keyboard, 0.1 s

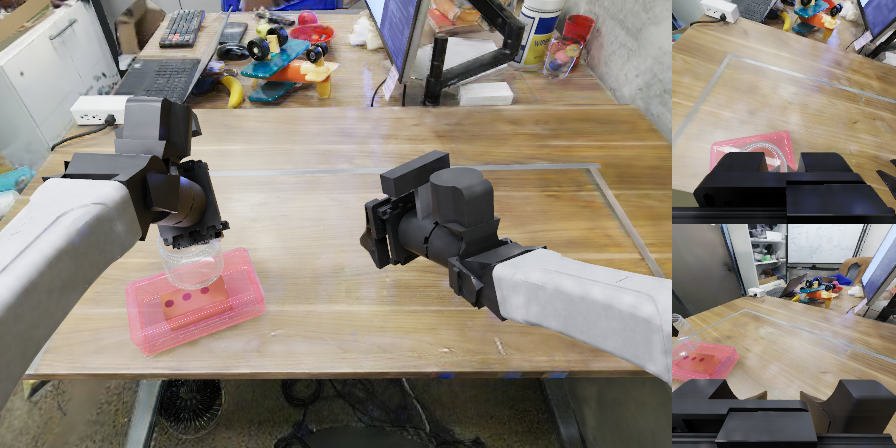R 59 506 447, -54 38 75, 82 4 57, 49. L -181 458 404, -4 75 66, 96 -15 22, 8. Camera 631, -1 73 68, 100 1 0

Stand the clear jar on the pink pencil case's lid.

L> a2 f3 x8
